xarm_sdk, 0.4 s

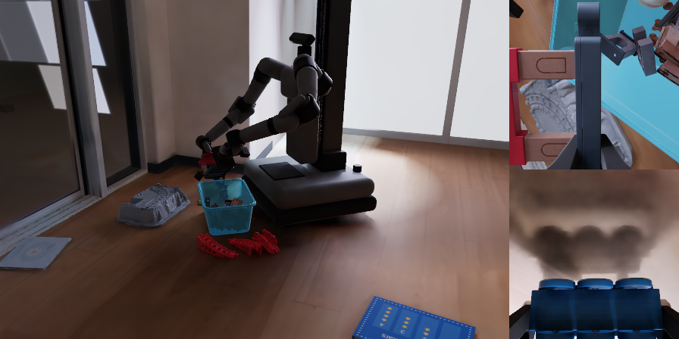R 326 -338 43, -34 -3 -94, 12 -99 -1, 66. L 430 56 272, 5 -66 -75, -12 75 -66, 11. Base. Camera 891 1772 908, -32 -88 -34, -94 34 0
right.set_servo_cartesian([326.2, -337.5, 42.8, -179.4, 20.1, 6.9])
right.set_gripper_position(619)
left.set_servo_cartesian([429.6, 56.1, 272.3, -139.0, -2.6, -173.0])
left.set_gripper_position(99)
base.move(0.0, 0.0, 0.0)

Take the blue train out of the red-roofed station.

right.set_servo_cartesian([325.7, -337.3, 42.4, -179.4, 20.1, 6.9])
right.set_gripper_position(817)
left.set_servo_cartesian([429.6, 56.2, 272.2, -139.1, -2.5, -173.1])
left.set_gripper_position(0)
